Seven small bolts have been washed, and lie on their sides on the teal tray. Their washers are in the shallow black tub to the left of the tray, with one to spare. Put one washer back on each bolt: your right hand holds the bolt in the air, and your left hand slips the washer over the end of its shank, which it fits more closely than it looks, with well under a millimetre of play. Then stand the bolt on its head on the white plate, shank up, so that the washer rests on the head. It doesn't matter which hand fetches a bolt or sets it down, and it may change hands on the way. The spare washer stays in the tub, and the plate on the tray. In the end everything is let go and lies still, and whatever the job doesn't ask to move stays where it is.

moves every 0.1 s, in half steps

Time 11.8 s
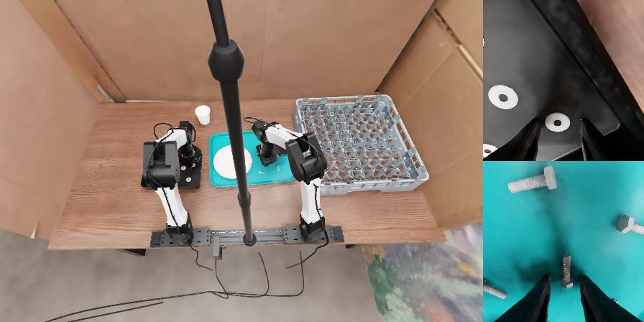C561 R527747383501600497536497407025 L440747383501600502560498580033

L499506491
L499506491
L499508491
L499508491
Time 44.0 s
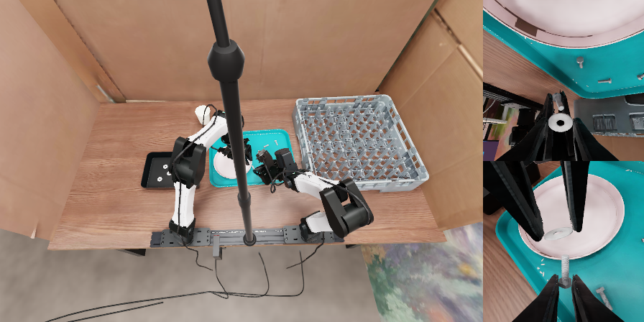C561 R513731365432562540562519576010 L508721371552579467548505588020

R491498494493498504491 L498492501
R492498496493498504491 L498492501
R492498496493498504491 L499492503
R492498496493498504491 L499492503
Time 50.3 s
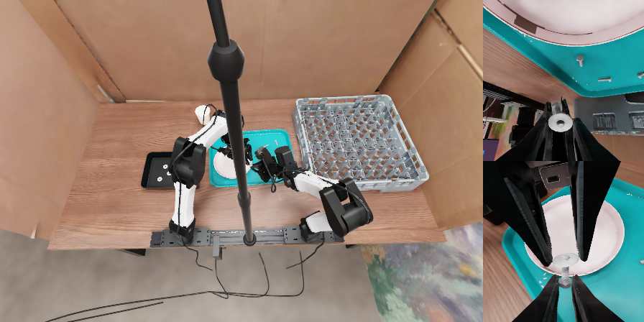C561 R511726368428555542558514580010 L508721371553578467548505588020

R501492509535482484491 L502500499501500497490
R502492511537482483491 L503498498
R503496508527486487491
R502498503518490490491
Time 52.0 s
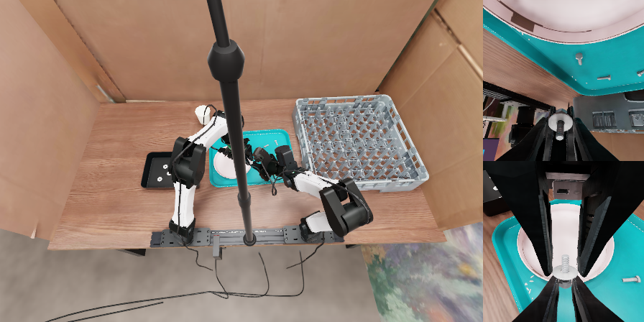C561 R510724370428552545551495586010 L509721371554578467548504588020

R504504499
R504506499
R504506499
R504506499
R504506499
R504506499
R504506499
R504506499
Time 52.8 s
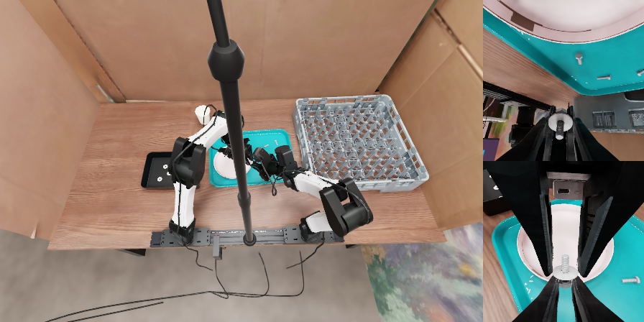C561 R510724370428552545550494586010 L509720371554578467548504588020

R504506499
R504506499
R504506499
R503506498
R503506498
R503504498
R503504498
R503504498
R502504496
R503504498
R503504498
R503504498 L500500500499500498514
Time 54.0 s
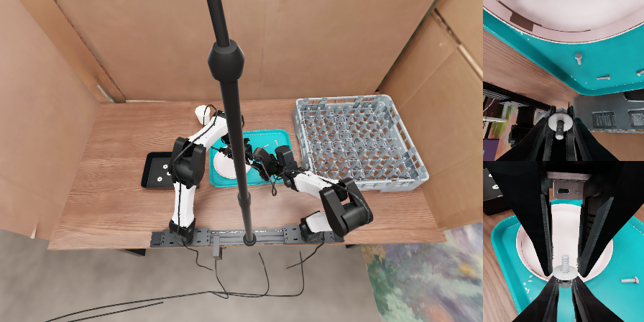C561 R511724370428552546550494586010 L509720371554578468548504588022

R503504498 L500500500499500498506
R502504496
R502504496
R501504494
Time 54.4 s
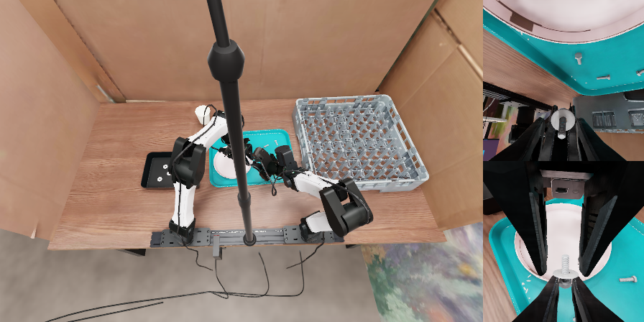C561 R511724370429552546551493586010 L509720371554578468548504588026

R501504494
R501504494
R501502494 L498496501
R501504494 L497490502
R499502496 L498490504
L500490507
L504492507
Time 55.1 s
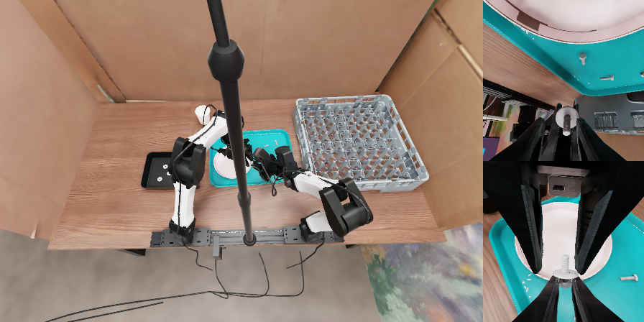C561 R511725370429553546551493586010 L508720370553578466548506588026

L506496506
L504496507
L504494507
L503494505502500499474
L504494507502500499474
L503494505502500499493
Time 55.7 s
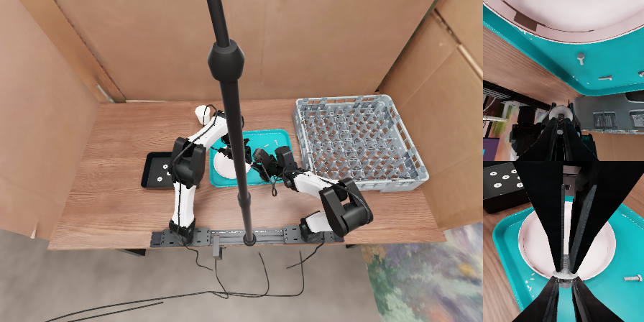C561 R511725369428552545550495586010 L508720370553578467548505588003

R502498503 L503494505
R502498503 L503494505
R502498503 L503494505
R502498503 L503494505
R502498503 L503494505
R502498503 L503494505
L503496505
L503496505
L503496505
L502496503
L502498503
L502498503
L502498503
L502498503
L502498503
L502498503
R500500500499498498515 L502498503
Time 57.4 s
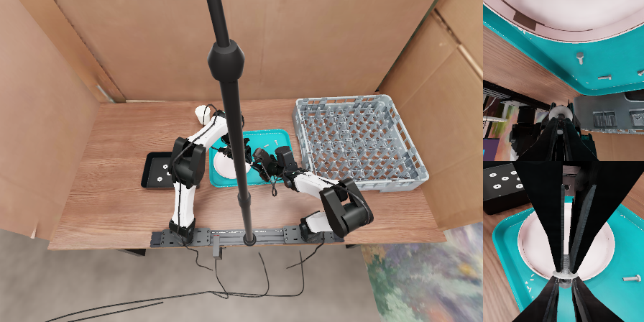C561 R511725369428552545550495586012 L509720370553578467548504588003

R500500500499498498515 L502498503
R498500501500498500511
R495494503 L499504498
R497494502 L499506498
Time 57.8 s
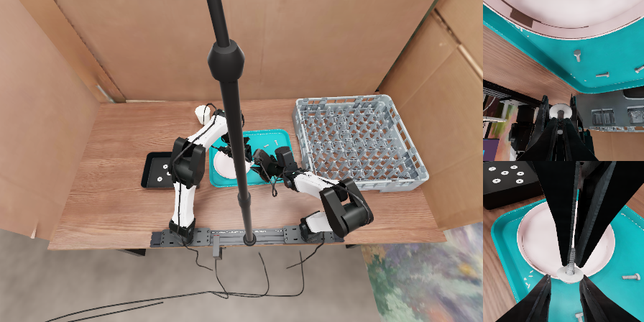C561 R511726369429554545549492587024 L509719371554578468548503588003

R497494502 L499506498
R514486493493504504510 L479506512506500513498
R535480484492504506510 L456504525514502524498
R540474492483512507505 L434516542525504537498
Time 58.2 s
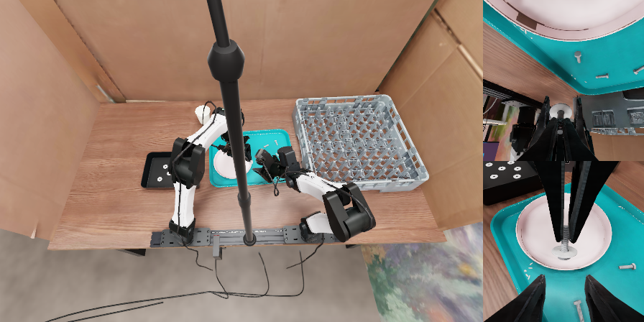C561 R515725368431556545552494585033 L507717372550581469548503588003

R532478500472514509500 L419532552529506543498
R512484504475510510500 L428534544523504538498
R501472523476516514500 L420538546522504540498
R497478528468522514500 L413542549523506545498
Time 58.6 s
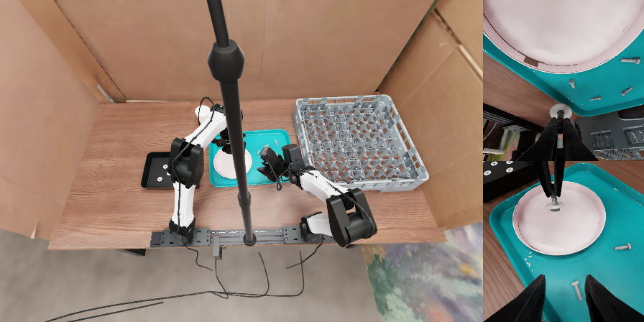C561 R519725368435563542557504582033 L499719378536591479550500587003

R497484524470520513500 L424538541517504537498
R499488527469524511500 L419544545518504541498
R501492533465528509500 L413550549520506544498
R500492532471526507500 L425546543517504539498
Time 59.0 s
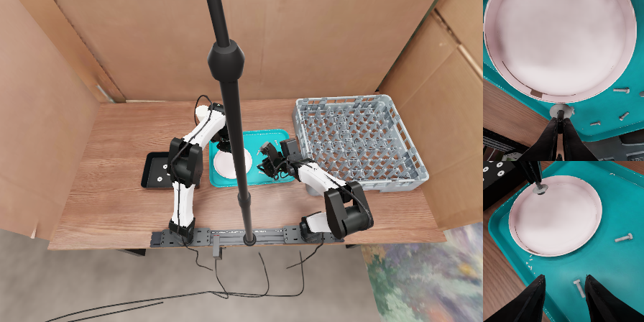C561 R520725370438568538564516575033 L490722383520597488552500585003

R502494535471528507500 L426560540516504538498
R504496531470530506500 L431570537512504535498
R502496532471530507500 L431578527507504536498
R502494532473530506500 L440582511500502529498
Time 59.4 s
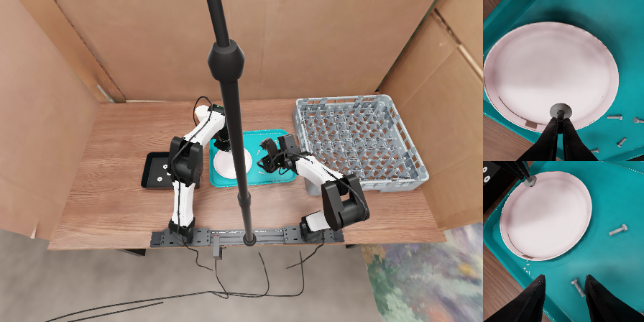C561 R520726373442574535572525565033 L485727389510600497554497584003

R503494529475528505500 L451578502497502521498
R503494529477526506500 L459572496495500518498
R502494528480524506500 L465566495494500516498
R501494523483522507500 L467560493493500514498
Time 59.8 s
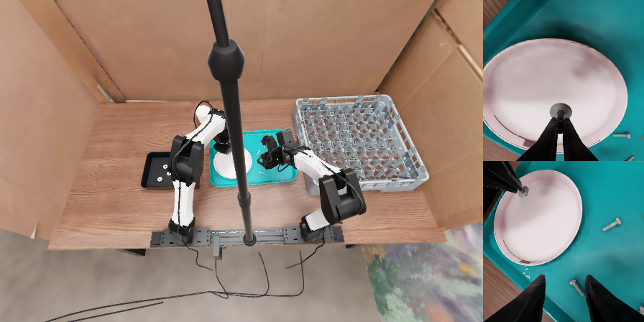C561 R521726376446577533577530556033 L483732390506600498554498584003

R501496523482524505500 L468558492495500513498
R502496525481526503500 L469556494495500513498
R502496528479526505500 L470556491493500512498
R500496529479528505500 L470556491493500512498
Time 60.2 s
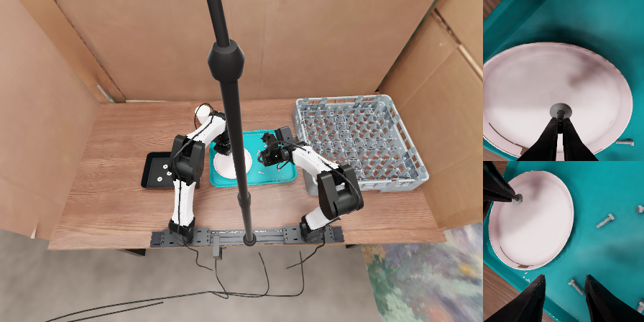C561 R521726378449581531582533547033 L483735390506600499554498584003

R500496524484522506500 L470552491492500513498
R501496519489518505500 L470546491492500513498
R499496513492512506500 L470540491493500512498
R499494513493510504500 L471536493495500511498
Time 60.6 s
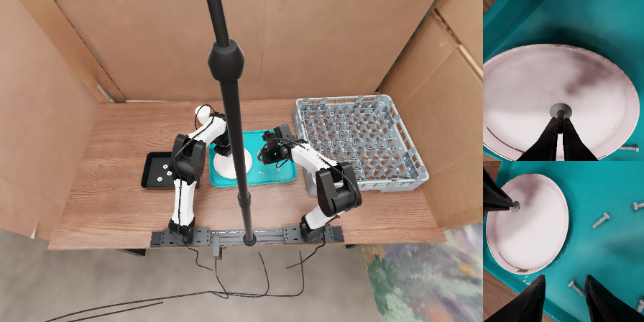C561 R521726379451582530584535542033 L483737390506600497554499584003

R498494511494510506500 L471534493495500511498
R498494511496510505500 L471534493495500511498
R498494511496510505500 L471534493495500511498
R498494511496510505500 L471534493495500511498
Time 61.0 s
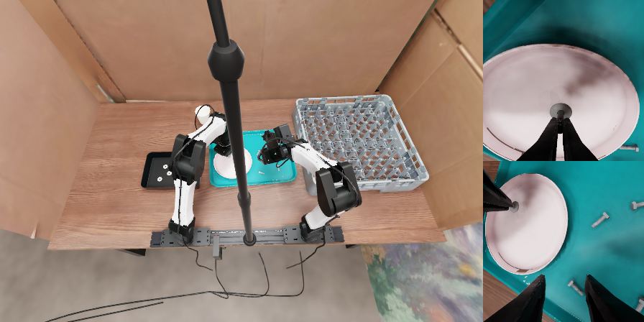C561 R522726379451582530584535541033 L483737390506600497554499584003

R498494511496508505500 L471534493495500511498
R496494512496508505500 L474530493495500511498
R495494511496508505500 L482520495497500509498
R495494511496508505500 L490510499
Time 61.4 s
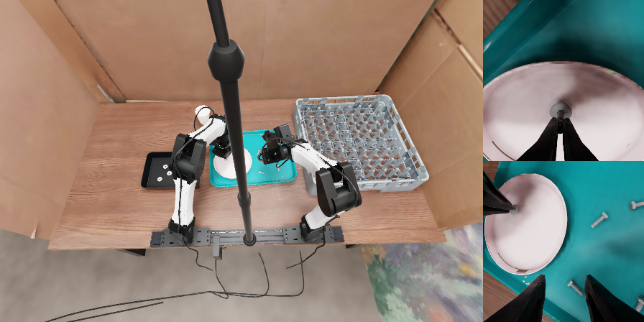C561 R522726379452582530584535541033 L480741389502600495554503584003

R495494511496508505500 L496504501
R495494511494508506500 L497504499
R495494511494508506500 L497504499
R496494508496506505500 L499504498
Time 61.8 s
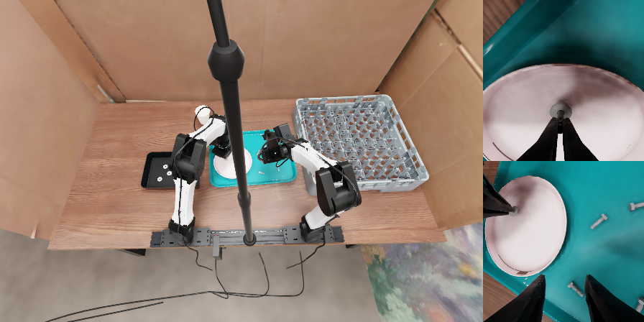C561 R521726380452582530585535540033 L480741389501600496554503584003

R497496507496506505500 L499504498
R497496507496504505500 L499504498
R497496507496504505500 L499504498
R497496507496504505500 L499504498
R497496507496504505500 L499504498
R497496507496504505500
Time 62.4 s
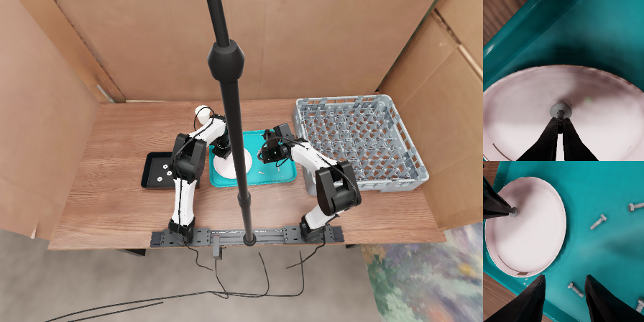C561 R521726380452582531585535539033 L479741389500600496554503584003

R496496505498504504500
R497496502498504504500
R497496502498504504500
R497496502
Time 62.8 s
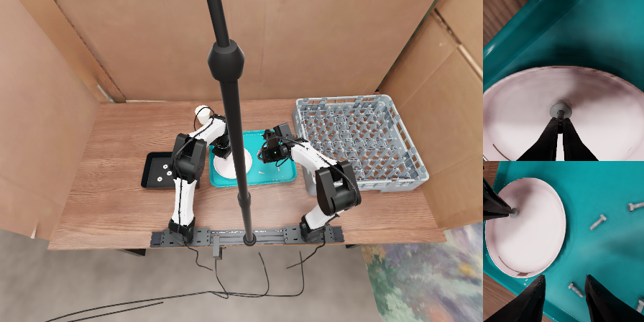C561 R521726380452582531585536538033 L479741389500600495554504584003

R497496502
R497496502
R497496502
R497496502
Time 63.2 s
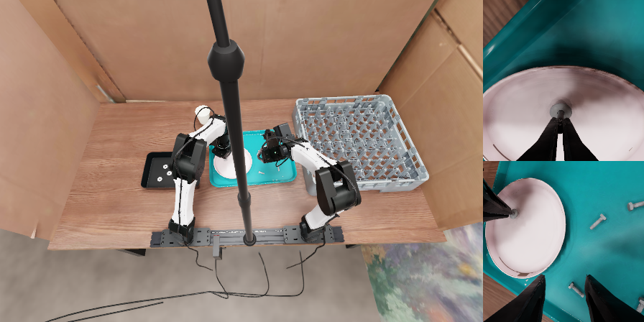C561 R521726380452582531585536537033 L479741389500600495554504584003

R497496502
R497496502
R497498502
hold
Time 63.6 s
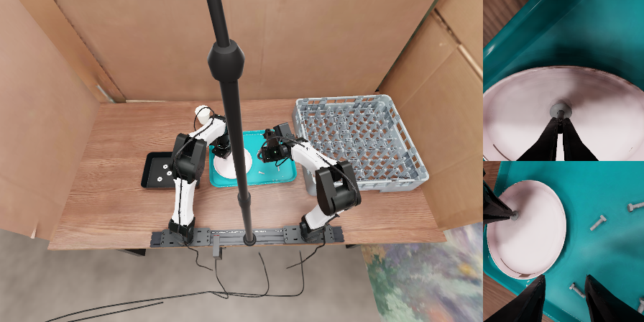C561 R521726380452582531585537537033 L479741389500600495554504584003

hold
hold
L500500500501500497520
L500500500501500497520
R502504511490510499500 L501480502502500499513
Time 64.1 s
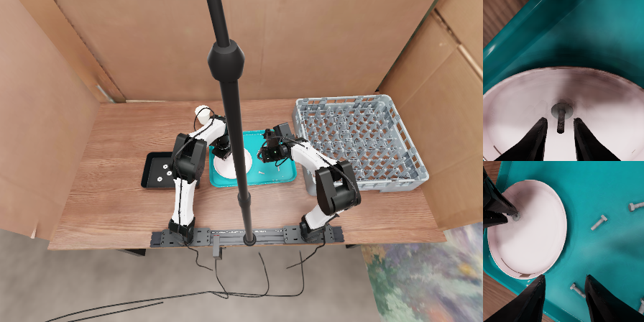C561 R521726381451582530585537536033 L479742388500600495554504584021

R505506521479522497500 L502456503
R508508526471534496500 L497428502503500498510
R513510530468540492500 L494404509507500496510
R516510530472542490500 L471410500513502494505
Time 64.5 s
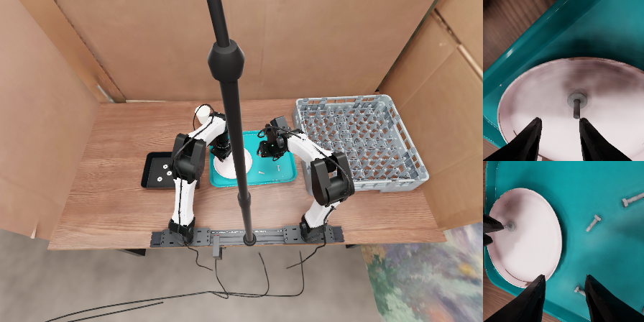C561 R521726385456587524590541518033 L477737385498599489554510583031

R516512530475540488500 L449422493517502493500
R515510522481534489500 L444438485516502494500
R513512520482532488500 L438458476512504497500
R515512519479534487500 L436472469511506498500
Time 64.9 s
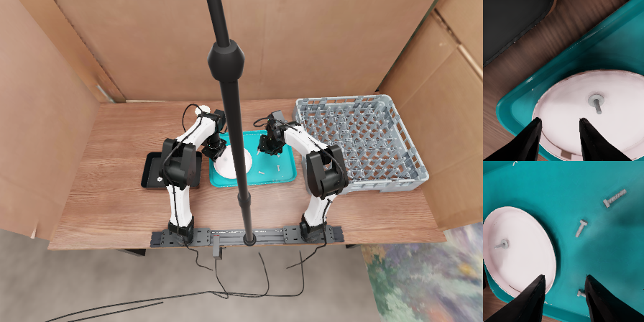C561 R522727389463591520592538498033 L468732381499600492554507584031

R515512519482532488500 L437474470508506497500
R515512522484532487500 L433472473511508498500
R515512522483534485500 L432474471513508498500
R513512520484532487500 L437474470512508499500
